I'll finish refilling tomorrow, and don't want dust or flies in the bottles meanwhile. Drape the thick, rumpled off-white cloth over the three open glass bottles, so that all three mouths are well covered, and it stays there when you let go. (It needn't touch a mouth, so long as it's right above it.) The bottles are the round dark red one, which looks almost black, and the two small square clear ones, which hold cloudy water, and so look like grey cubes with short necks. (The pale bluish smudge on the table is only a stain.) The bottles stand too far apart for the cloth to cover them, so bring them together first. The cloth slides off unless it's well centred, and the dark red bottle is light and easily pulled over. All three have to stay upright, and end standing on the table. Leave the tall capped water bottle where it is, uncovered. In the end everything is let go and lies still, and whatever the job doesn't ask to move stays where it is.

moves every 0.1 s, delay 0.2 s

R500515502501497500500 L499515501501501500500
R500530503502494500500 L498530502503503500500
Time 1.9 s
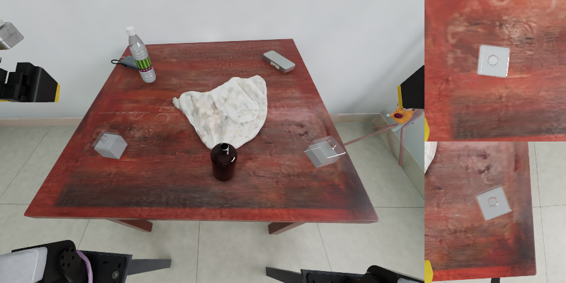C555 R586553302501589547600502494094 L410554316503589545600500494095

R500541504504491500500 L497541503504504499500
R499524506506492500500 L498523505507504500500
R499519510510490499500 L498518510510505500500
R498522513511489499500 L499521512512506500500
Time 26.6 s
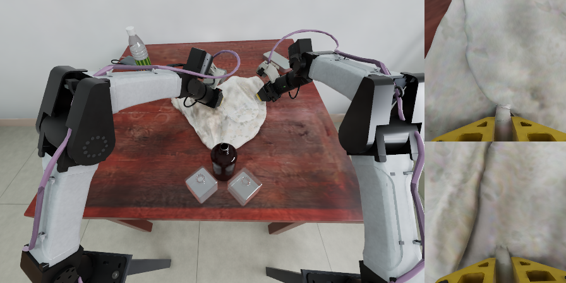C555 R541616384442572538562509578009 L500613378543573553582494442009

R509447505501507517492 L493427501506501481492
R511448509504508512492 L496428505507500485492
R512432509506509509492 L497410507509500486492
R514432512509509505492 L498413509511499487492
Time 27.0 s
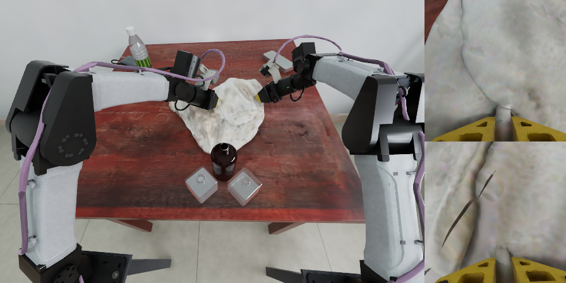C555 R538614380430564531559528576009 L497611374554570547578480441009

R515436515511509503492 L499415512512498488492
R516443517513507502492 L500421514514498490492
R516447519514506501492 L500427515515497491492
R516447520515505500492 L500428516515497491492
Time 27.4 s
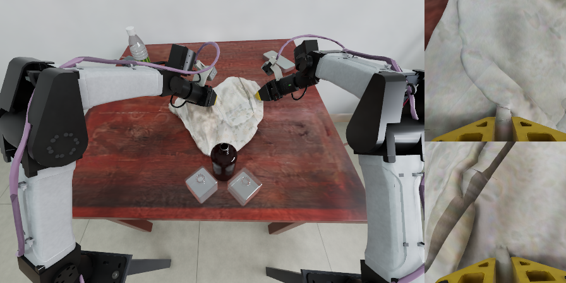C555 R538611378427562529560536572009 L496607372557570543577474441009

R516447520516505500492 L500428517516497491492
R513429515515506502492 L497411513515499489492
R509435512514505502492 L496421511514499491492
R500430503512503503492 L494420506511500491492
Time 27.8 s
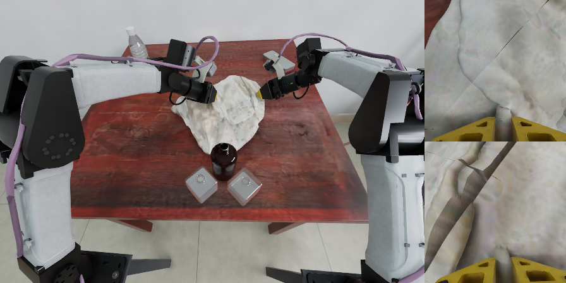C555 R540608379428561532562536570009 L497602373559567545576473441009

R493433493508503503492 L492425497507502493492
R489432485505503504492 L490427489504504494492
R486430476503503503492 L487424482503504496492
R484430470502504502492 L486422477503505497492
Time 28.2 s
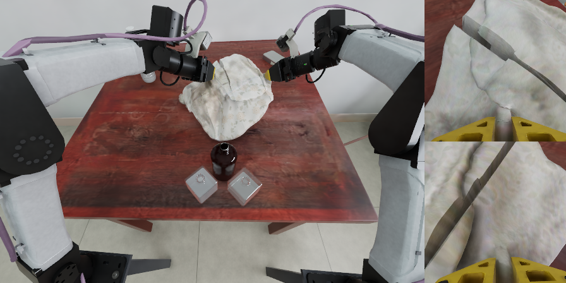C555 R543588380429556542565532569009 L496580375564558550573472438009

R484435466501504501492 L486423473503505498492
R484439464500504501492 L486427470503506499492
R487461476 L490453476501505500492
R492482487 L494477482500504501492
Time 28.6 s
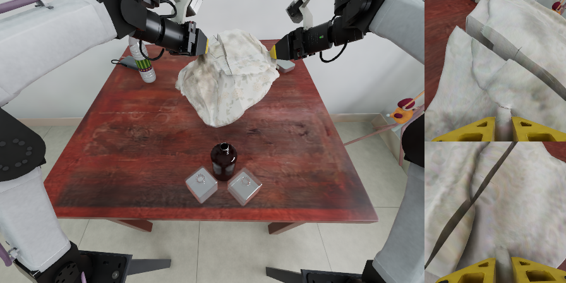C555 R540565371429552547568532567009 L492557370568554549570470435009

R496499497 L497497488499503502492
R498504502 L499503493499502502492
R498503503 L500500495
R498502503 L500498497
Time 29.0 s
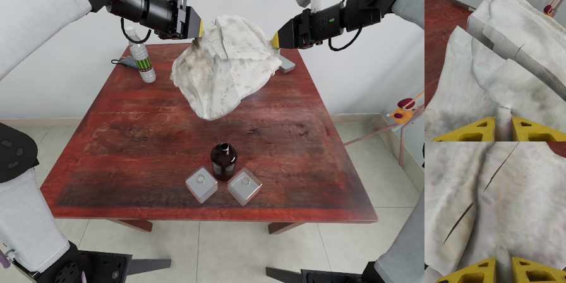C555 R537557366429552547568534565009 L490548366570554547569469434009

R497502503 L500497498
R497501502 L500497498
R497501502 L500496498
R498500502 L500496499
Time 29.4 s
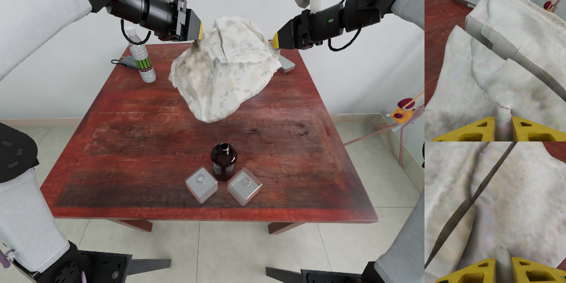C555 R538558366430553548569533564009 L490549366570555546568470433009

R498500501 L501495500
L501496501
L501498501
L501498501
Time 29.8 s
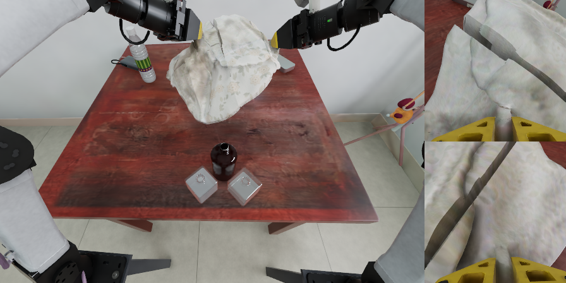C555 R537557367430553549569532565009 L490549365570555546568470433009

L501498501
L501498501
L501499501
hold
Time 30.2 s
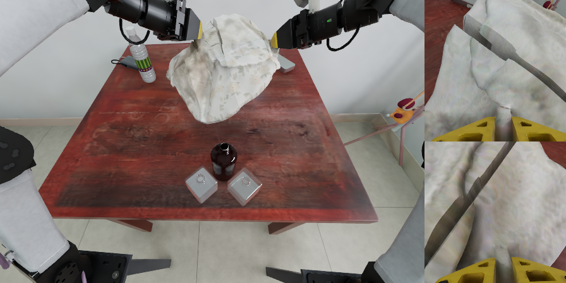C555 R537558367430553549569532565009 L490549365570554547568470433009

hold
hold
hold
hold
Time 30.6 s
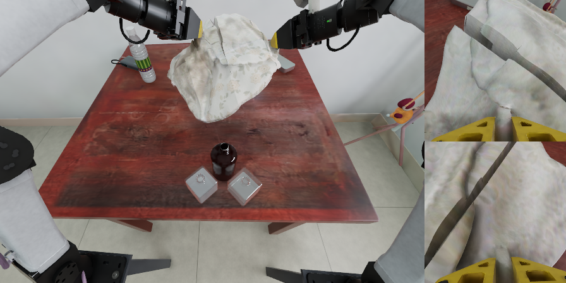C555 R537558367430553549569531565009 L490548365570554547568471432009

hold
hold
hold
hold
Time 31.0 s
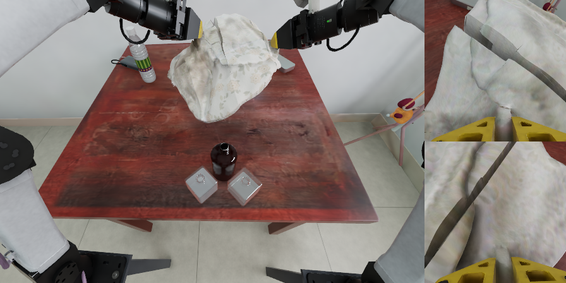C555 R537558367430553549569531565009 L490548365570554547568471433009

hold
R499501485 L499500485
R498500470499501500492 L498499471
R498495457 L496497460500501500492
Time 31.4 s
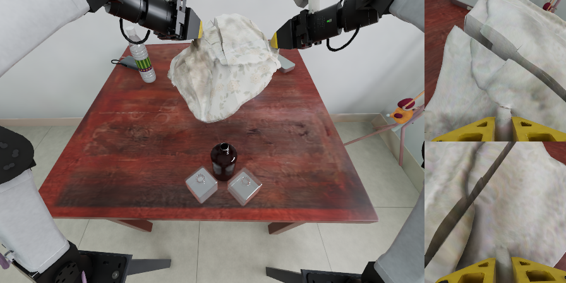C555 R537558367430553548569532565009 L490549365570554547568471433009

R502477468506502499492 L498489472
R504468471510503499492 L498487474504499499492
R504475470509504498492 L498494473503499500492
R503487461505504498492 L497502465
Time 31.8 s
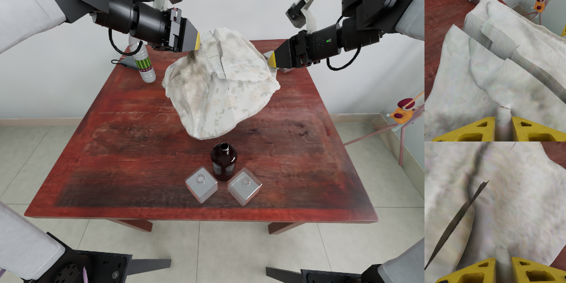C555 R535562354429555543567536565009 L489548353571555544566470431009

R503488472504504498492 L498501474
R504486474505505498492 L499499474
R504489472505505498492 L499502472501498501492
R505494463503506497492 L499508465
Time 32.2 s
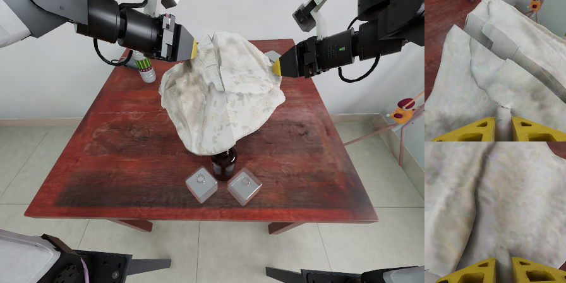C555 R534560342429554544567534566009 L488547341571554545566471431009

R505491473504505498492 L499505474
R505491475505505497492 L499506475500498502492
R505497473505505496492 L499511473500498504492
R504504465503505495492 L499518465499498505492
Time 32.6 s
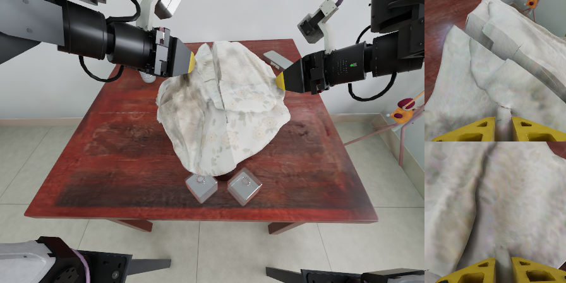C555 R533560330429555545567533566009 L487547330571554545566472430009

R505498475504505496492 L499514475499498504492
R505502480506505498492 L498518479500498502492
R506511481506506499492 L499526480501497502492
R505519479505506499492 L499533478501498502492
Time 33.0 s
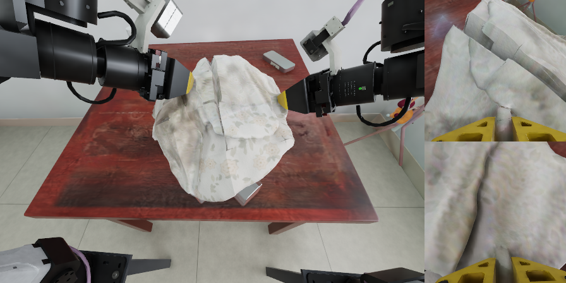C555 R532562319431556545568530567009 L487549319570555545566474429009

R506521489509505502492 L499532486505497498492
R506522501513505505492 L499530497509497494492
R505520507513505506492 L500526504509497493492
R504517511514504508492 L502521509511497491492
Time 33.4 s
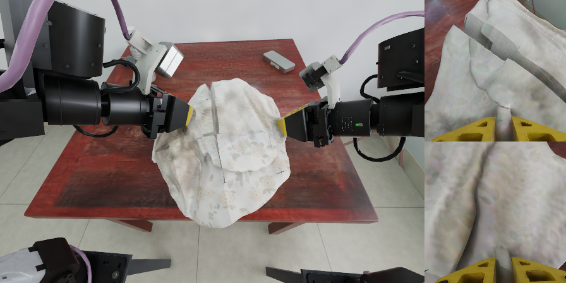C555 R532573310430555546568530567009 L486561309570555545565475428009

R504509515517504510492 L503512512513498489492
R504506515517503511492 L502508511513498488492
R504497514515503509492 L502500511511498489492
R504493515514503509492 L501495512511498489492
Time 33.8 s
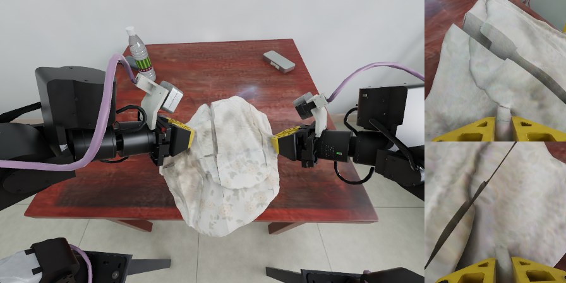C555 R532586309427548549566531568009 L486573307573549547563476426009

R503494515513503508492 L501494512510499489492
R503498513511502508492 L501498509508499490492
R504498512509502507492 L502499508507500492492
R505496511509503506492 L501500507506499493492
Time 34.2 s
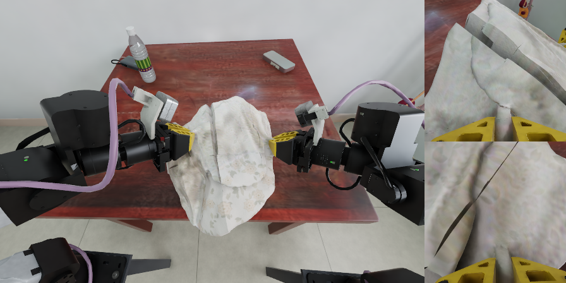C555 R531589310423537552563531571009 L485576308577538551561476425009

R504496510508503505492 L500501507505499494492
R504497509508503505492 L499504507504499495492
R505498510508503505492 L499506507503499496492
R506496509506503504492 L500507507502499497492
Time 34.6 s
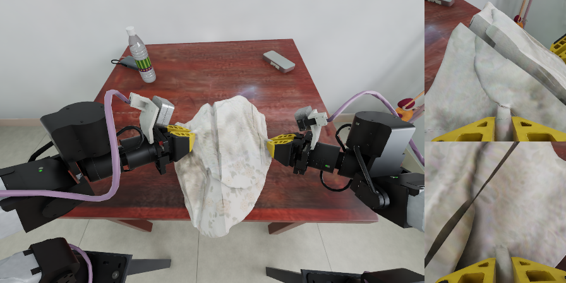C555 R531591311421530553561531573009 L486576309580529552559476423009

R506494509505504502492 L500507507
R506493508504504501492 L499507508
R506494507503504501492 L499507507
R506495507502504501492 L499509507498498502492
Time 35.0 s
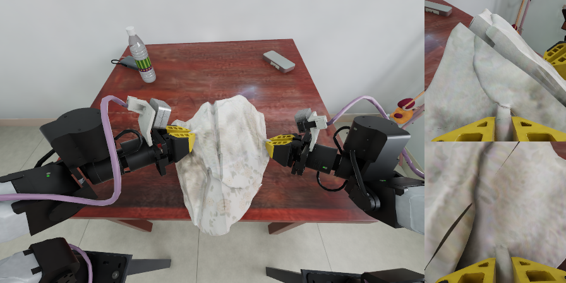C555 R531592312420526554559530575009 L486576309582523553557477421009

R506496506502504501492 L499510506498498502492
R506497506502504500492 L499509505498499502492
R504498504501503500492 L500505503
R503499504 L500503502
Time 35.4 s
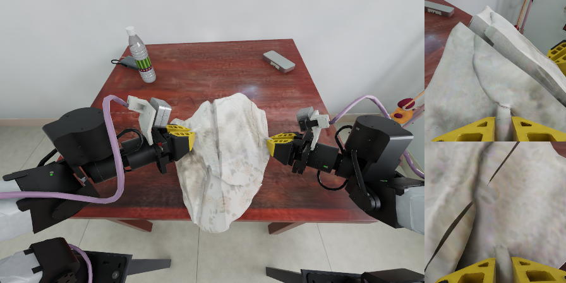C555 R531591313420524555560530574009 L486577310581524553558477422009

R502499503
R502500502
hold
hold
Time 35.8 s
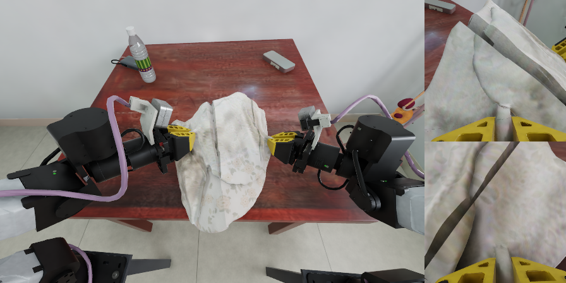C555 R532591313421523556561530574009 L485578310581525553559476422009

hold
hold
hold
hold
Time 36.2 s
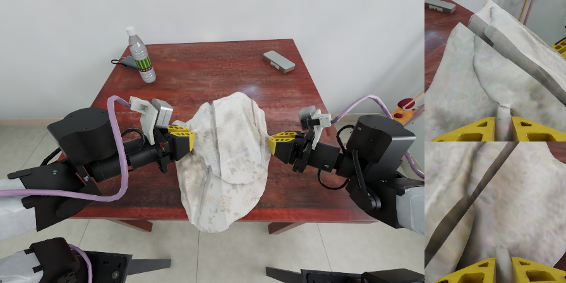C555 R532591313421524557561529573009 L485578310581525553559476422009

R500499500500500500527 L500500500500500500527
R500499500500500500527 L500500500500500500527
R500499500500500500520 L500500500500500500520
hold
hold
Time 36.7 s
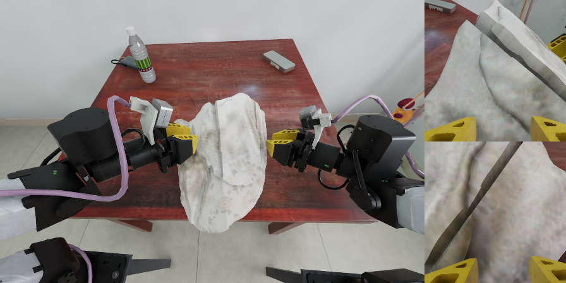C555 R533591314422524558562529573034 L485578310581525553559476422034

hold
R509491493500499500511 L490491493500500500511
R519483486500499500511 L480483487500500500511
R529473484501498500520 L469472482500500500520
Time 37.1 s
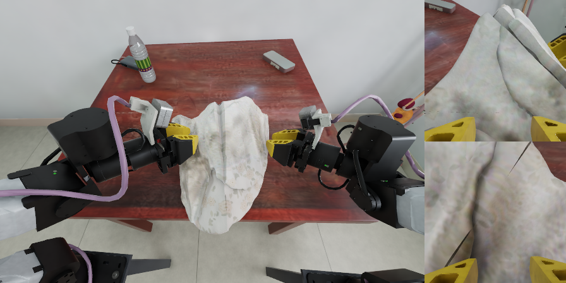C555 R533591314422524558562529572036 L485578310581525553559476423037

R530470483500496500515 L465468479500501500515
R531471487498494500526 L463471480499502501525
R532473488496493501518 L463475480497504503518
R532473487495493501527 L463478479496505503527
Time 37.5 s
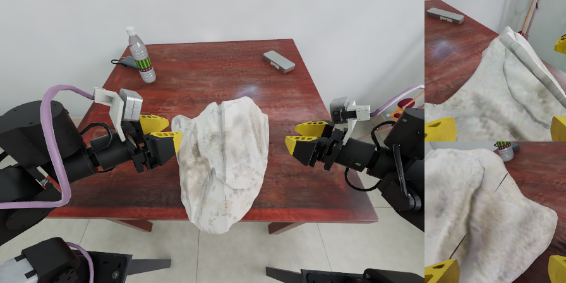C555 R545581312425522563566526570063 L475567307579521557561477424064

R531472486495492502518 L464477477495506503518
R516484486495491503510 L480489478496507503509
R501498486494491504500 L495499480496508502500
R490507485495492505500 L506509484495509502500
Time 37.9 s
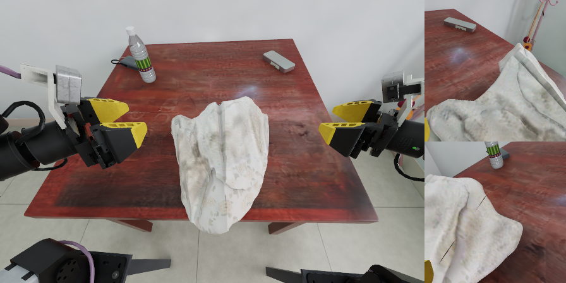C555 R559569313427524564568523569093 L460555306577521561564477427094

R490504489496494504500 L505507489497506501500
R493501493498495504500 L503503492499504501500
R493500494499496503500 L503500494501503500500
R495500496499496503500 L502500496
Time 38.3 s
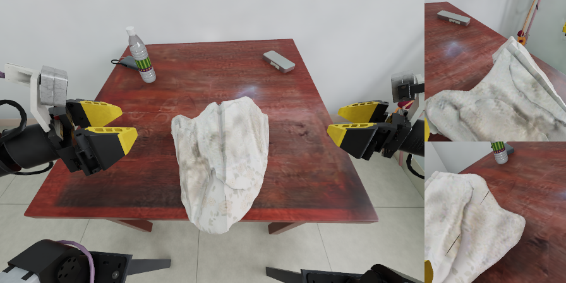C555 R560570311424525560565527571094 L459556302579524556561475425094

R496500498500498502500 L502499497
R498500499 L501500499
hold
hold
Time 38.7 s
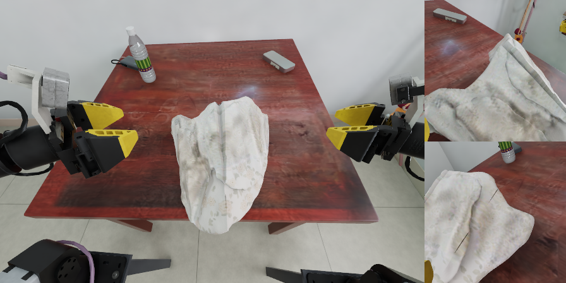C555 R559570309422524558562529573094 L460556301580525554559475423094

hold
hold
hold
hold
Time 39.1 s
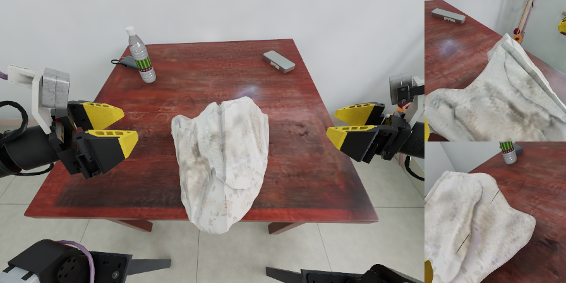C555 R558569309421523557562529573094 L460556301580525554559475423094

hold
hold
hold
hold
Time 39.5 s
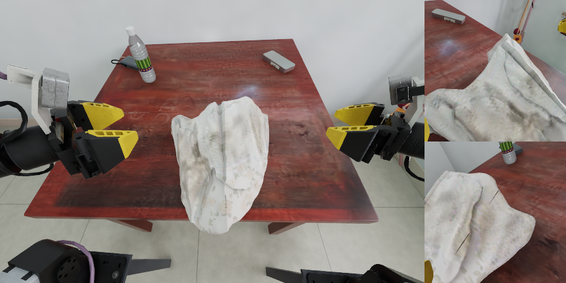C555 R558570309422523558562529573094 L460556301580524554559475423094

hold
hold
hold
hold
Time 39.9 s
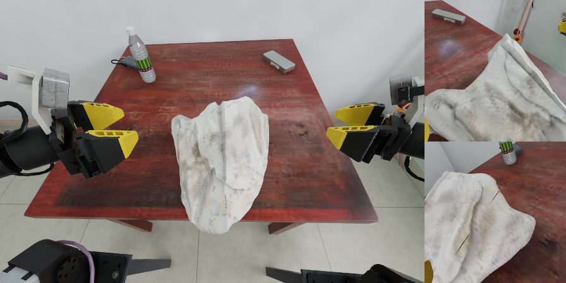C555 R558569309422523558562529573094 L460556301581524554559476423094

done
